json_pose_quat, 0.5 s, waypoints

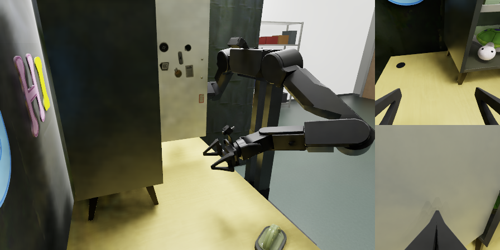R 310 -215 341, 48 88 -1, 88 -48 -1, 0. L 349 282 253, 96 -14 -26, -15 -99 0, 99. Camera 676 933 651, -32 -88 -34, -94 35 0
{"right": {"position": [0.310, -0.215, 0.341], "rotation": [0.360, -0.615, -0.359, -0.603], "gripper": 0.000}, "left": {"position": [0.349, 0.282, 0.253], "rotation": [0.045, 0.792, -0.058, 0.607], "gripper": 0.099}}

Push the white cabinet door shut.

{"right": {"position": [0.319, -0.147, 0.344], "rotation": [0.327, -0.626, -0.325, -0.628]}, "left": {"rotation": [0.044, 0.792, -0.058, 0.607], "gripper": 0.100}}
